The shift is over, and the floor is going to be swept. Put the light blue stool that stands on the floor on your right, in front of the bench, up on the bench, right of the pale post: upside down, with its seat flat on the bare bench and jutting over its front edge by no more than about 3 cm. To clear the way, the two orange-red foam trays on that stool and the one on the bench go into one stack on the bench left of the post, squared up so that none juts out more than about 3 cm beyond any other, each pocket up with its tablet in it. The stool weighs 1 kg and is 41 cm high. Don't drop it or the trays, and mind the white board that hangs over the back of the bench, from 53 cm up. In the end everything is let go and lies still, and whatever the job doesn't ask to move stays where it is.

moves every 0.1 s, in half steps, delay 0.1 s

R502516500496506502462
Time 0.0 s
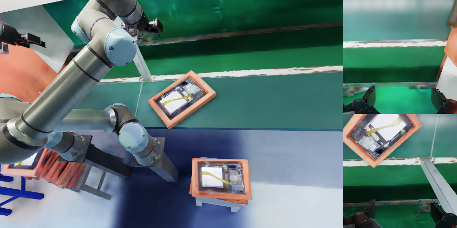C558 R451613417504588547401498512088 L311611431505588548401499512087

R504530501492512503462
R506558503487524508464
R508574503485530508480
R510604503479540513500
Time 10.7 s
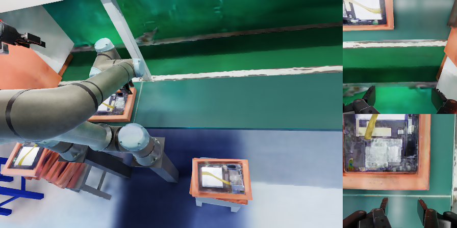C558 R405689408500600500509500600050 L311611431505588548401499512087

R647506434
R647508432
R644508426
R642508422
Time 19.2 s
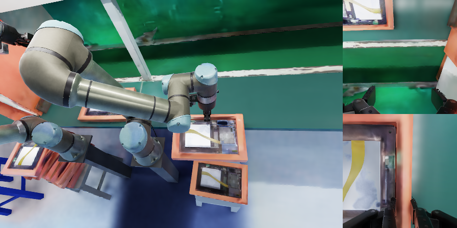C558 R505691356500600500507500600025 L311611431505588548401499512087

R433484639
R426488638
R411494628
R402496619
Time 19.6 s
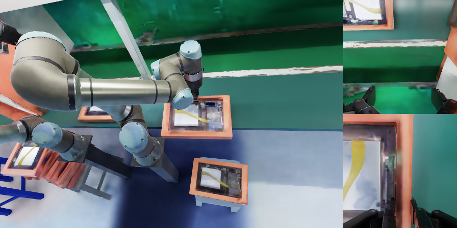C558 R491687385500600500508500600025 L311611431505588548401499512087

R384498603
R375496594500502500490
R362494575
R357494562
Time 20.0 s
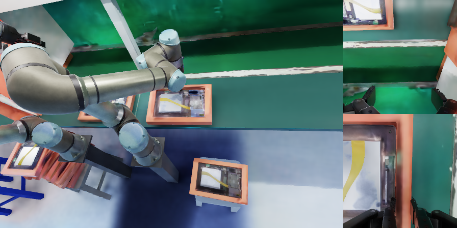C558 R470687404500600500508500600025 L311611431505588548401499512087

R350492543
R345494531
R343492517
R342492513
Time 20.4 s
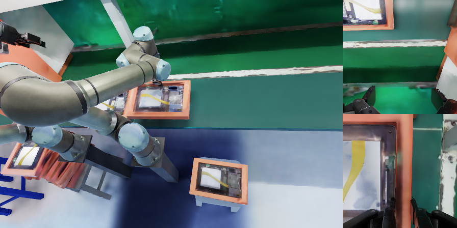C558 R446685412500600500509500600025 L311611431505588548401499512087

R342492509
R342492509
R342494513
R343496515
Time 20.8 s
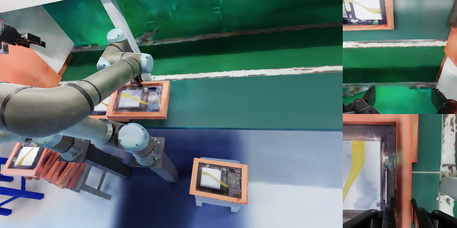C558 R414684414500600500509500600025 L311611431505588548401499512087

R343502521
R344506525
R351512530
R355516532
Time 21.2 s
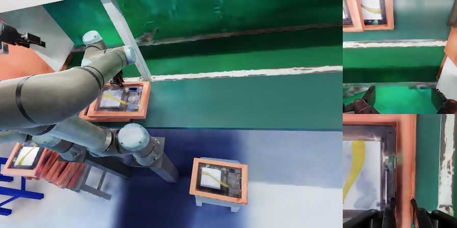C558 R385684418500600500509500600025 L311611431505588548401499512087

R377524529
R395528527
R430532519
R449532514
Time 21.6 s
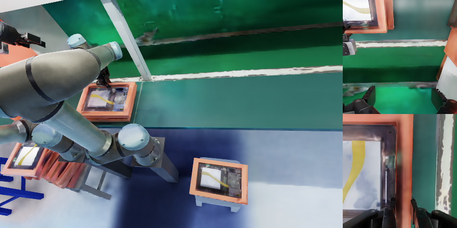C558 R363688423500600500509500600025 L311611431505588548401499512087

R475530507
R485524506
R494514503
R498508500
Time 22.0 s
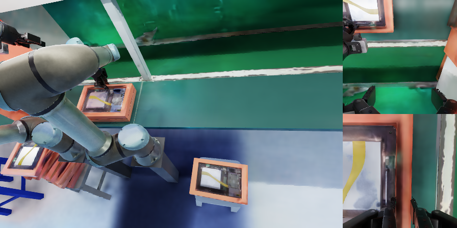C558 R358693425500600500509500600025 L311611431505588548401499512087

hold
hold
hold
R500502498500500500525
R500500498500500500525
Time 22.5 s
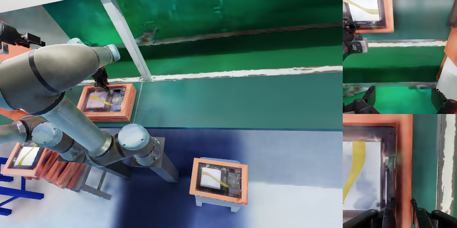C558 R358694425500600500509500600025 L311611431505588548401499512087

R500500500500500500525
R500498500500500500518
R504482500500500500505
R508466499
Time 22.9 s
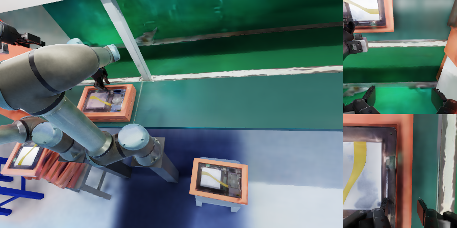C558 R358694424500600500509500600050 L311611431505588548401499512087

R533446492
R556442483
R597448470
R620462461
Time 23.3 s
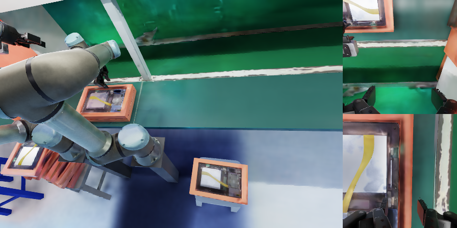C558 R365685422500600500509500600050 L311611431505588548401499512087

R641478452
R647486448
R650498445
R650500445
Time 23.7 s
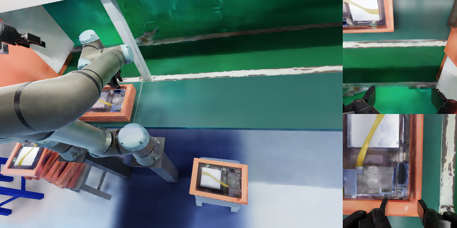C558 R390681414500600500509500600050 L311611431505588548401499512087

R648506443
R648508441500502500500
R647512438
R647514436
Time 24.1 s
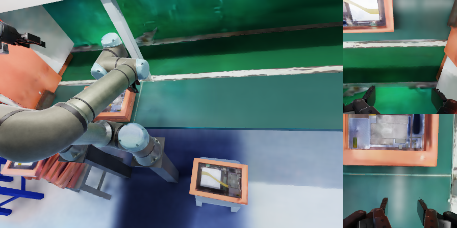C558 R418682403500600500509500600050 L311611431505588548401499512087

R643516430500502500500
R640518426
R635520419500504498500
R633520415
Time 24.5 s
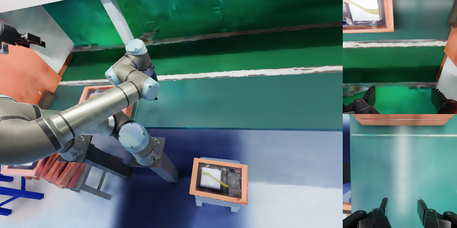C558 R444685391500600500511500599050 L311611431505588548401499512087

R627522406
R625522402500502500500
R618524395
R614526391500504500500
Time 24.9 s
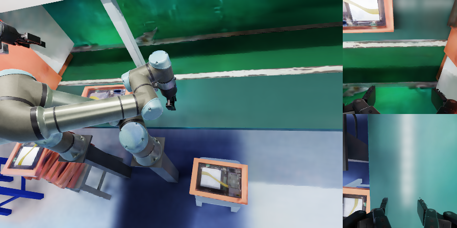C558 R464688376500600500512500599050 L311611431505588548401499512087

R605532386
R600534383500504500500
R594540380
R590546376500504500500
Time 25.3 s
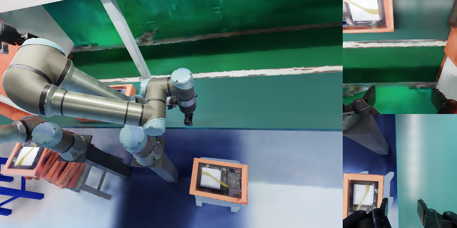C558 R484693356500600500514500599050 L311611431505588548401499512087

R582560379
R578570382500504502500
R575592402
R576608416500504500500
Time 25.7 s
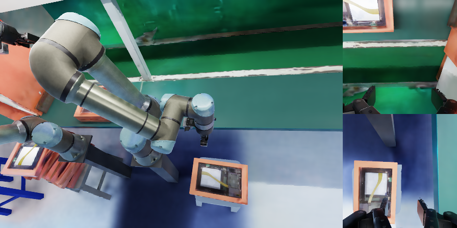C558 R502705331500600500516500599050 L311611431505588548401499512087

R571628451
R567638470
R550642494
R540638499
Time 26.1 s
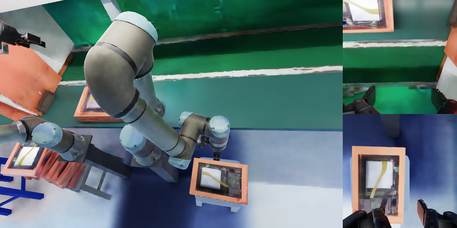C558 R514728322500600500518500598050 L311611431505588548401499512087

R523618505
R515600504
R506568501
R504550500
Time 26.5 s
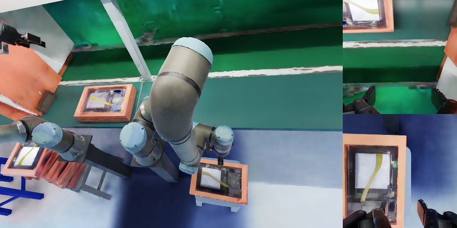C558 R519749323500600500518500598050 L311611431505588548401499512087

R502522500
R500510500
hold
hold
